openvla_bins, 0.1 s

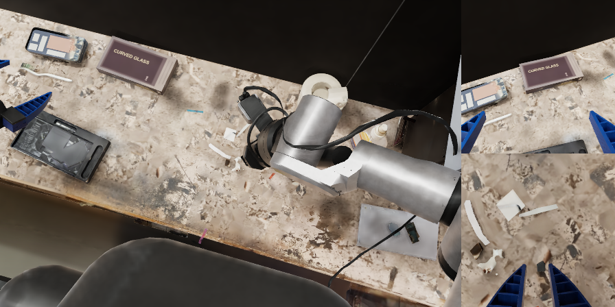R 65 -14 885, -17 -1 98, 83 -53 14, 22. L -372 -129 727, 50 -48 72, 80 57 -17, 102. Camera 905, 0 -25 -97

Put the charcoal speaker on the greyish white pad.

128 129 129 128 128 128 57 128 128 128 128 128 128 255
